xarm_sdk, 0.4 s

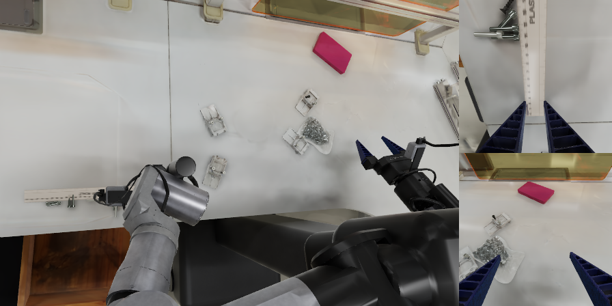R 248 -221 120, 82 12 -57, 12 -99 -3, 103. L 127 410 15, 1 -2 -100, 100 0 1, 28. Camera 149 548 866, 8 -38 -92, -4 -92 38
right.set_servo_cartesian([247.9, -221.0, 119.6, -177.4, -55.4, 5.0])
right.set_gripper_position(850)
left.set_servo_cartesian([127.1, 410.0, 14.7, 179.6, 0.9, 90.0])
left.set_gripper_position(226)

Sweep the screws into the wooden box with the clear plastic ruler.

left.set_servo_cartesian([80.4, 408.0, 15.3, 179.9, 0.9, 90.0])
left.set_gripper_position(131)
